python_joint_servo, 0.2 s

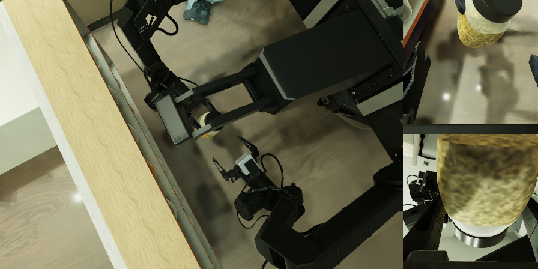R joints 28 96 -76 13 46 59, 275 -39 241, -32 91 -27, -87 -39 -29, 71. L joints -29 89 -25 -69 -36 66, 266 73 263, 19 -90 -39, -98 -21 1, 101. Camera 382 118 1055, -8 -16 -98, -89 46 0
right.servo_j([0.496, 1.676, -1.333, 0.231, 0.803, 1.037])
right.gripper.move(0.071)
left.servo_j([-0.511, 1.545, -0.440, -1.204, -0.624, 1.149])
left.gripper.move(0.101)

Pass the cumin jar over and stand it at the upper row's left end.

right.servo_j([0.564, 1.703, -1.272, 0.025, 0.936, 1.348])
right.gripper.move(0.054)
